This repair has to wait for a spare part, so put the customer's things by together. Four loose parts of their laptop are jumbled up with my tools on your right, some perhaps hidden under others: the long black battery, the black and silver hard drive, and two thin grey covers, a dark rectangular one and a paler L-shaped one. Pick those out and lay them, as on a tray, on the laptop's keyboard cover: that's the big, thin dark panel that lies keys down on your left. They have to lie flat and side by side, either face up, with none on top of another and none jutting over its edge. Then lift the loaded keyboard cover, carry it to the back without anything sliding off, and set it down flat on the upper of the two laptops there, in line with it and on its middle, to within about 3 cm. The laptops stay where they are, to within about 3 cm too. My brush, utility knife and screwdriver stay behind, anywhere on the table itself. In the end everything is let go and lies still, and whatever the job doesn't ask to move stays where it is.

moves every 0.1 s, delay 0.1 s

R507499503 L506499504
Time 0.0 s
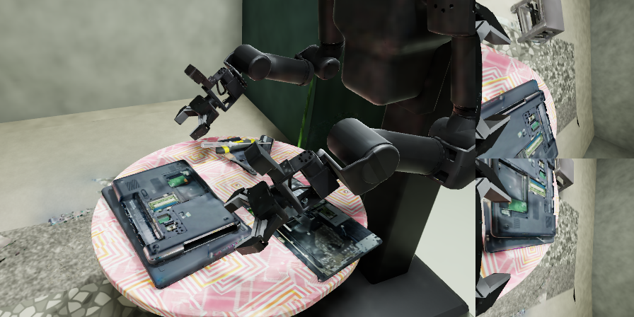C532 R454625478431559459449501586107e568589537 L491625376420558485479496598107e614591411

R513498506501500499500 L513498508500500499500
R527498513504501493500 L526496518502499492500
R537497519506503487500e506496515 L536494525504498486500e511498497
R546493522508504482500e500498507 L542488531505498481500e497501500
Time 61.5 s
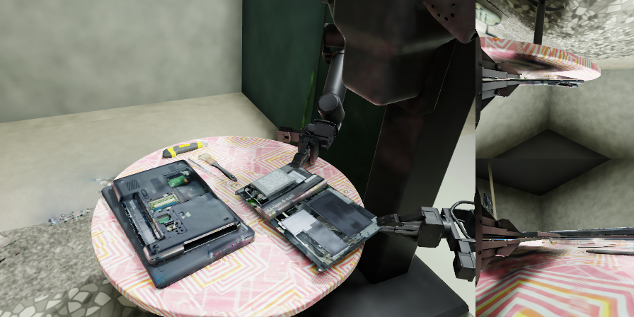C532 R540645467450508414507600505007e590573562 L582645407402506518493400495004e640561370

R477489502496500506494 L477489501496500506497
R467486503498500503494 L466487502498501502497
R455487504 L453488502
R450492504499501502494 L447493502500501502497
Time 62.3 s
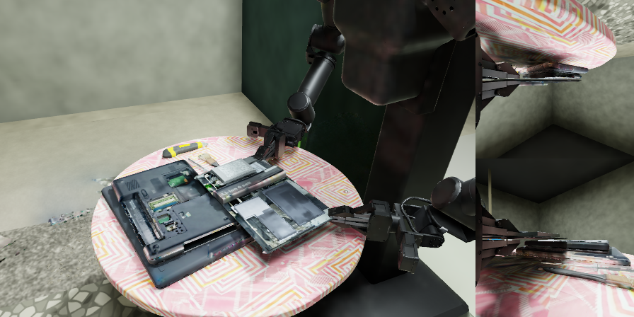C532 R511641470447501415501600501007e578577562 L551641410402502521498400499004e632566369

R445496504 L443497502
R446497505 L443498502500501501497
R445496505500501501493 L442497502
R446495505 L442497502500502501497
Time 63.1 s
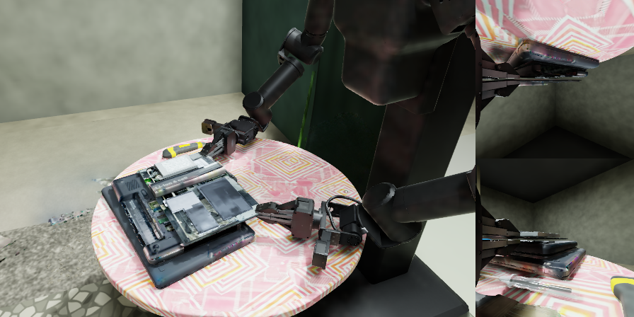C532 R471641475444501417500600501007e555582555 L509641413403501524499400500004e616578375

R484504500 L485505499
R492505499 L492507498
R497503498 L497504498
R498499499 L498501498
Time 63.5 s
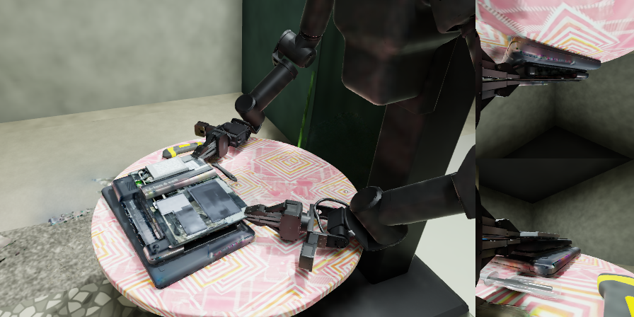C532 R466643475444500417500600500007e550583552 L504643414403501524499400500004e612580378

R499498499 L498499498
R499498499 L499499499
R499498499 L499499499
R499498499 L499499499
R499498499 L499499499
R499498499 L499499499
R499499499500500500514 L499500499500500501516
R499499500500500500512 L499500499499500501516
R499500500500500500510 L500501500499500500513
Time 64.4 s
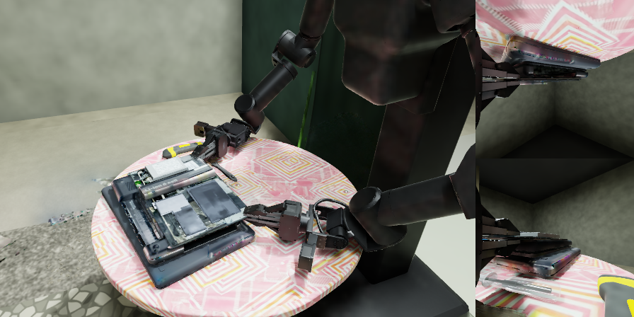C532 R466643475444499417499600500012e549583552 L503643413403499524500400500011e612581378

L501502500
R501502501 L501503499
R501502501 L502503499
R501502501 L501502499
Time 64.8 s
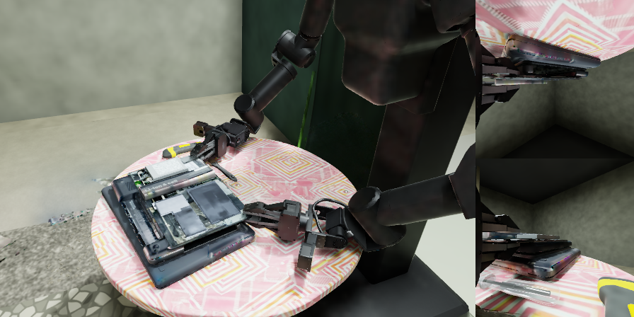C532 R465642475444499417499600500018e549583552 L503642413403499524501400500019e611581378

R506501503 L504501504
R510500505 L507501509
R515501508504500497500 L511501517500500495500
R517501510507500495500 L513501520499500492500
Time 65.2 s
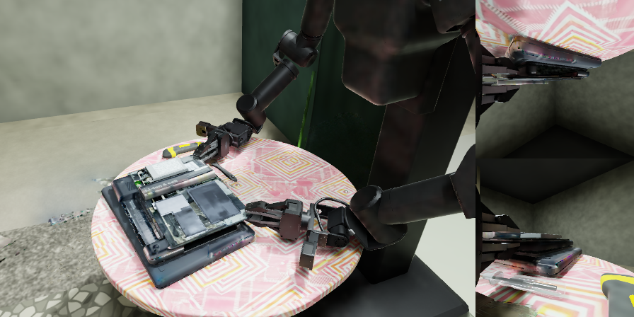C532 R468643476444501417500600501018e552583553 L505643415403501524499400501019e613581379

R515500508505500497500 L512499516499501494500
R510499505503500499500 L509500510499500496500
R504499503 L504500504
R500499502 L502500502
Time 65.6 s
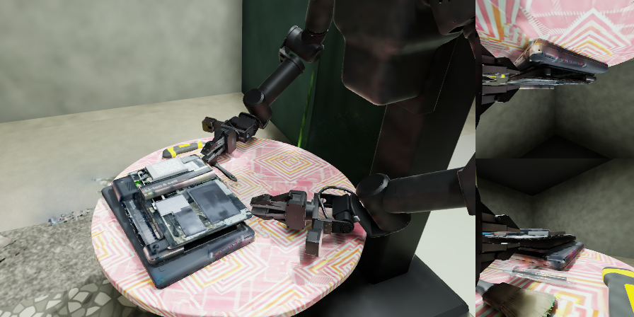C532 R473643478445508417504600507018e557581558 L508643421403509524492400502019e616580378

hold
hold
R496500499500500500481 L498501498500500500481
R493501497500500500481 L495501497500500500481
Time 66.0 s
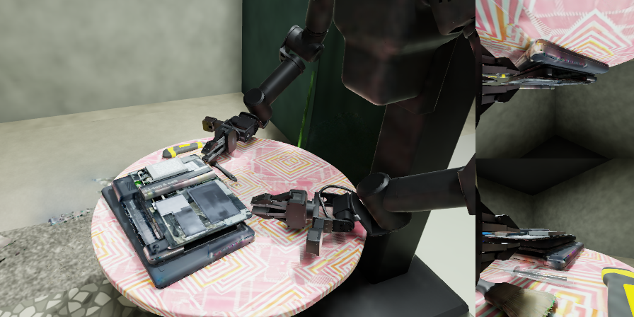C532 R473643478445508417504600507014e557581559 L508643421403509524491400502015e616580378

R492501495500500500490 L491501495500500500490
R492501494 L489500494
R491500493 L489500493
R490500493 L489500493
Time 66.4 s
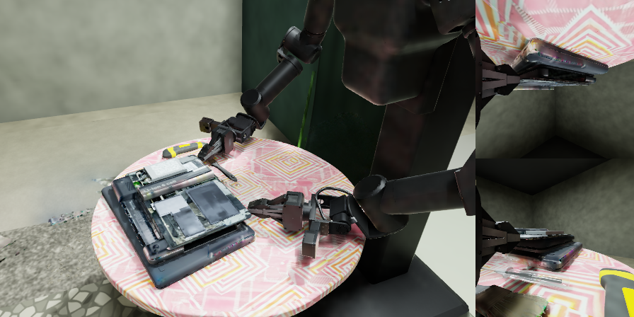C532 R470643477445508417504600507000e555582557 L506644419403509524491400502000e614580378

R491500493 L489500493
R491500493 L489500493
R491500494 L490500493
R492500494 L490500492
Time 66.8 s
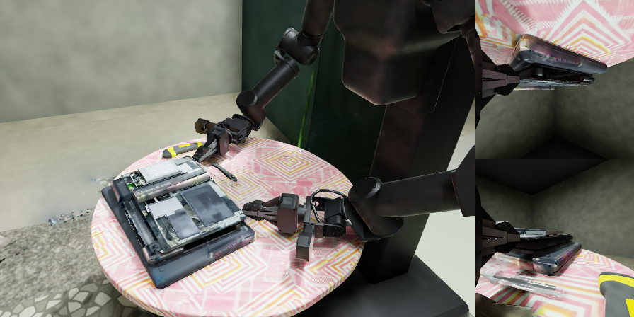C532 R467643475444508417504600507000e552582555 L503644418403509524491400502000e612580378

R495500496 L493500494
R498500497 L496500496
L498500498
L498500498
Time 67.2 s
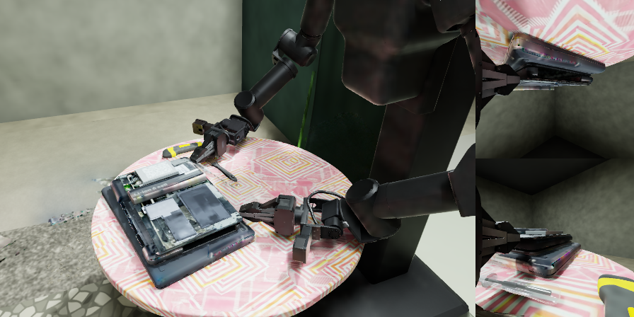C532 R465643474444508417504600507000e551583553 L501644416403509524491400502000e611580378

L498499498
hold
hold
R507498504500500499540 L506497504500500500540
R513495508500500499540 L513495508500500500540
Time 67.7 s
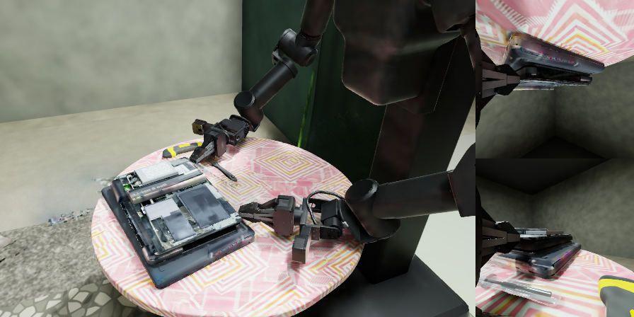C532 R465643474445508417504600507004e551582554 L501643416403509524491400502004e612580378

R523487516500500500531 L525487516500501500531
R530479520500501500511 L533481521501501500512
R529474520 L532474521
R525471516 L527471518
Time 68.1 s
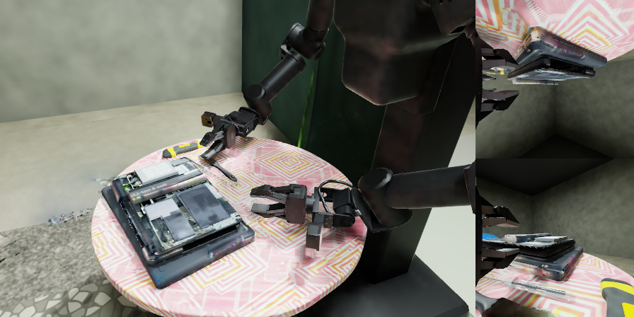C532 R474637479444508417505600507038e559579562 L509637421403508523492400503039e618578376

R515477511 L518477512
R510485507 L512486508
R504493504 L506494504
R501497502 L504498503e506500503
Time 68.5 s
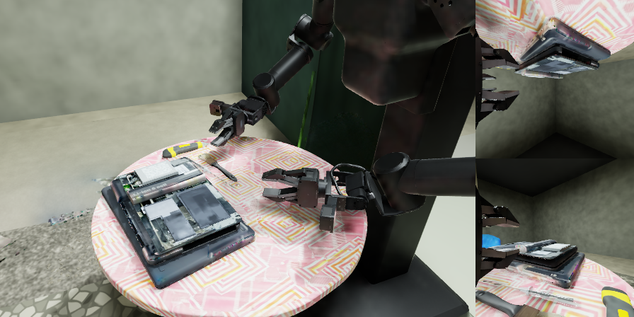C532 R480629482444508417505600507038e566574569 L515629424403508524492400502039e624574373

L503500503e505501503
R499500502 L502501503
R499500502 L502500503
R499500502 L502500502
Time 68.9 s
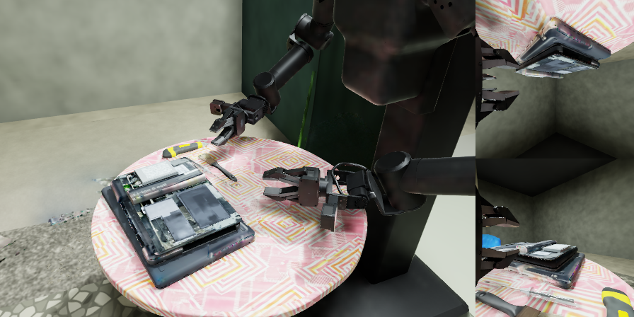C532 R480628482444509417505600507038e566574570 L515629425403508524492400502039e625574374

hold
hold
hold
hold
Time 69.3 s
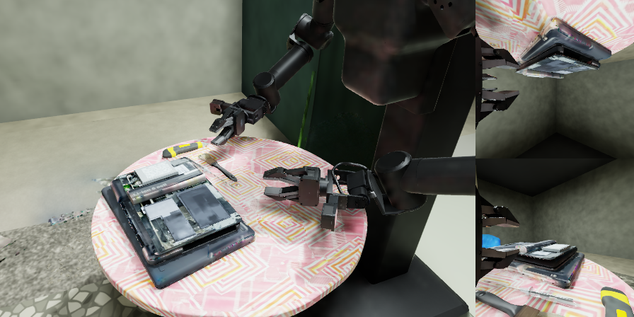C532 R480628483444509417505600507038e566573570 L515629425403508524492400502039e625574374

hold
hold
hold
hold
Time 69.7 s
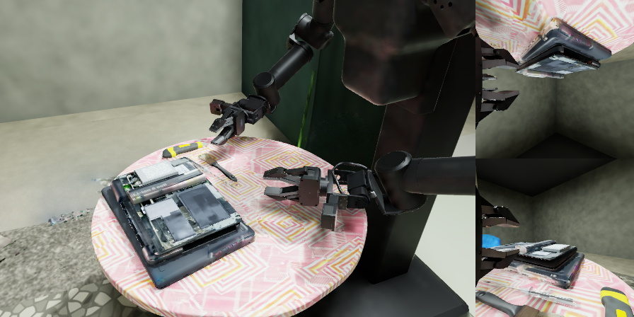C532 R480628483444509417505600507038e566573570 L515628425403508524492400502039e625574374

hold
hold
hold
hold
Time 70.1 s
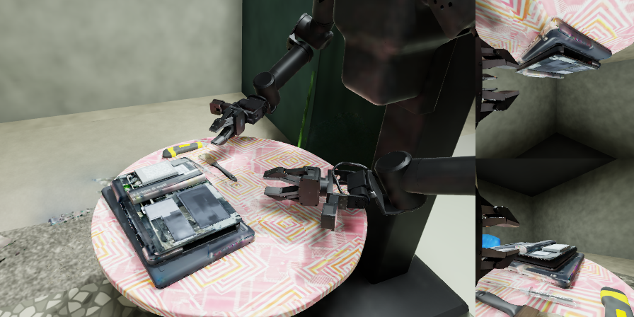C532 R480628483444509417505600507038e566573570 L515628425403508524492400502039e625574374

done
